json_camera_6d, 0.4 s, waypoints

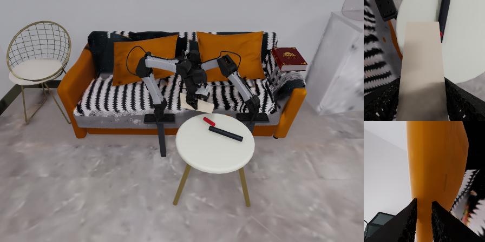R -72 -453 1790, -95 -18 25, 16 38 91, 23. L 93 -99 1398, 32 75 57, -34 66 -67, 72. Camera 1459, -1 -73 -68
{"right": {"position": [-0.072, -0.453, 1.790], "rotation": [0.261, -0.907, 0.329, 0.164, 0.378, 0.911], "gripper": 0.023}, "left": {"position": [0.093, -0.099, 1.398], "rotation": [0.882, -0.019, -0.472, -0.344, 0.657, -0.671], "gripper": 0.072}}

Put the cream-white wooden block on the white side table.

{"right": {"position": [-0.082, -0.465, 1.830], "rotation": [0.406, -0.907, 0.111, 0.145, 0.183, 0.972], "gripper": 0.000}, "left": {"position": [0.105, 0.021, 1.317], "rotation": [0.614, 0.173, -0.770, -0.740, 0.467, -0.485], "gripper": 0.031}}
